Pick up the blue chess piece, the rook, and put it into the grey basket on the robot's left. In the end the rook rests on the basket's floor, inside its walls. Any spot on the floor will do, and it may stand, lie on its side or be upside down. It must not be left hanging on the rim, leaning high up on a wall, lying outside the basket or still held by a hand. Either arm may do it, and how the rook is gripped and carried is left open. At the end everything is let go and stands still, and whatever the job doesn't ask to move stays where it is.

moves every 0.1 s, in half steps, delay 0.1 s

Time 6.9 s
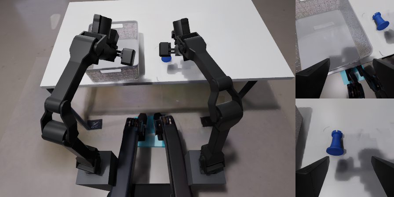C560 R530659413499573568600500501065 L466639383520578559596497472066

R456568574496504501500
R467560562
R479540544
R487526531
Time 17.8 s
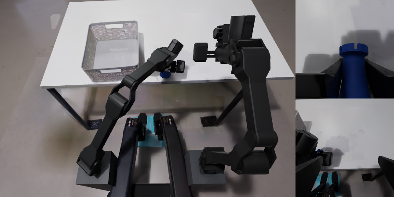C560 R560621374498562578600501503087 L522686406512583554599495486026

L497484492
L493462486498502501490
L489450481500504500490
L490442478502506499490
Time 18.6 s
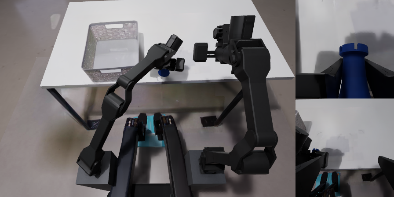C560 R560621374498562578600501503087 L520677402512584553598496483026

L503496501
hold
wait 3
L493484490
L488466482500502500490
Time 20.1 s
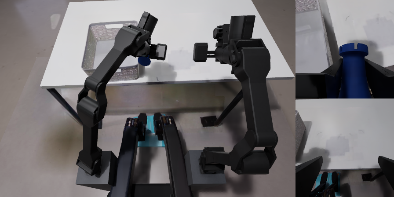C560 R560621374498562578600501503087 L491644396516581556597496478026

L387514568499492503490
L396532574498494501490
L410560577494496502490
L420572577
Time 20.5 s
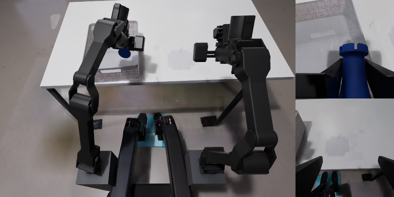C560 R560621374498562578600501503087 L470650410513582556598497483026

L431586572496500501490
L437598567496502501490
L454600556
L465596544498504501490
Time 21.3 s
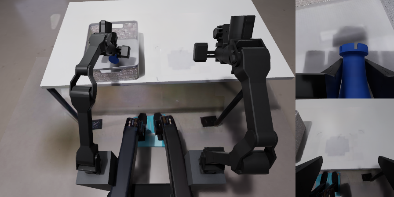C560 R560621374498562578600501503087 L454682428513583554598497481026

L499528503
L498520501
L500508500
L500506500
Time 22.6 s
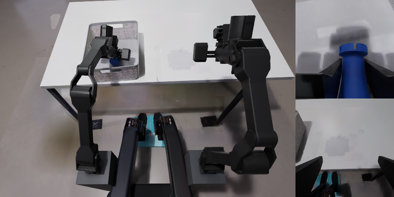C560 R560621374498562578600501503087 L454686428513584553598496481050

L498494501501500502515
L498480494
L498470487
L496446466
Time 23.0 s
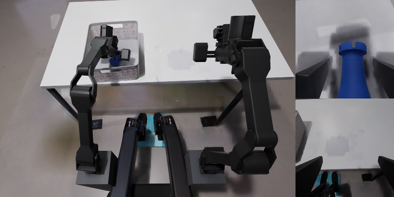C560 R560621374498562578600501503087 L454683427513583553598497481066

L492426450
L491412431
L490408422
L491412416
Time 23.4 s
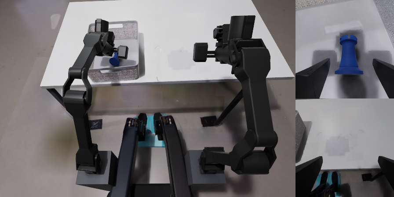C560 R560621374498562578600501503087 L452667415513583554598497481066

L491418416499500498500
L493430427497498499520
L496444437498500501520
L495462457500500500509
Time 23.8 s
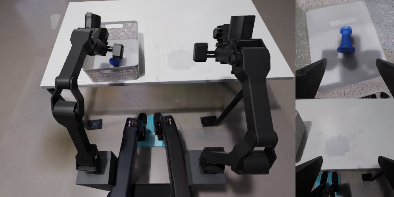C560 R560621374498562578600501503087 L451652400513584553598497481088

L497476471
L498488487
L502496496
hold
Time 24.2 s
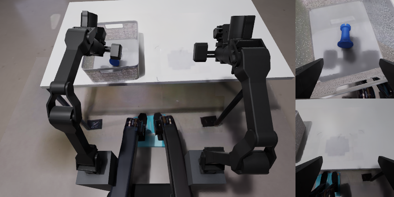C560 R560621374498562578600501503087 L450649396513584553598497481086

hold
hold
hold
hold
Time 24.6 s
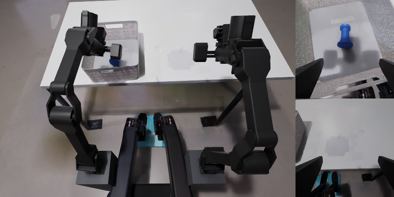C560 R560621374498562578600501503087 L450649396513584553598497481086

hold
hold
hold
hold
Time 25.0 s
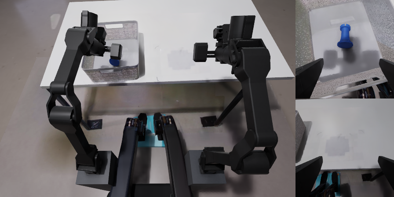C560 R560621374498562578600501503087 L450649396513584553598497481086

hold
hold
hold
hold
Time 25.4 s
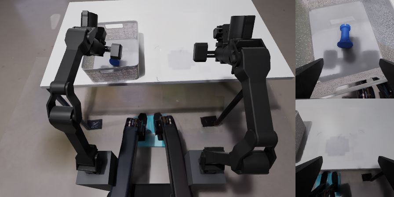C560 R560621374498562578600501503087 L450649396513584553598497481086

done
